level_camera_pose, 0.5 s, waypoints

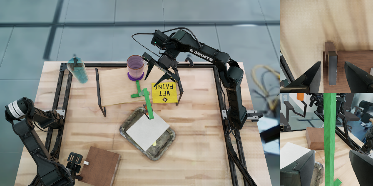R 38 776 419, -59 28 -75, -80 -28 53, 44. L -299 980 53, -1 100 1, 26 -1 97, 29. Camera 1072, -1 91 43, 100 1 0
R510694355441528425420472553044 L425745263499600501526499597029

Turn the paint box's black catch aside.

R510694355441528425420472553045 L425746263499600501526499597016
